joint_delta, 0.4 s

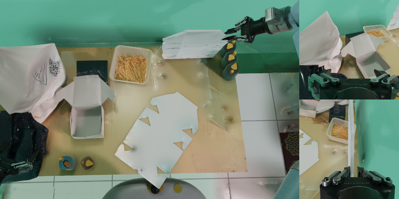R joints 39 55 -105 36 71 25 -66, 682 -280 313, 20 61 -76, 97 -2 24, 16. L joints 106 -63 -85 -114 -22 25 57, 295 462 252, 75 -28 -60, -36 -93 -2, 104. Camera 163 18 1208, 29 -1 -96, -2 -100 0

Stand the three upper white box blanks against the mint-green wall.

R539574477479414398544511
